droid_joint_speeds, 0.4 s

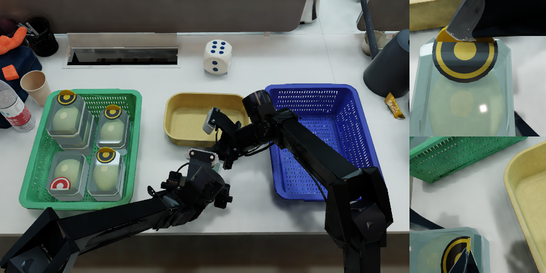R joints 24 124 98 -38 -47 -35, 408 4 93, -4 78 -62, 92 -21 -33, 2. L joints -48 104 62 -11 -24 -27, 345 22 53, 63 -14 -77, -22 -98 0, 78. Camera -1 4 872, 51 1 -86, 2 -100 0

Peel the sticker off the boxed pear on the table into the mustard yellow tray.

[0.00, 0.00, -0.02, 0.02, -0.04, 0.01, 1.00, 0.00, -0.01, -0.02, 0.05, -0.02, -0.02, 0.29]
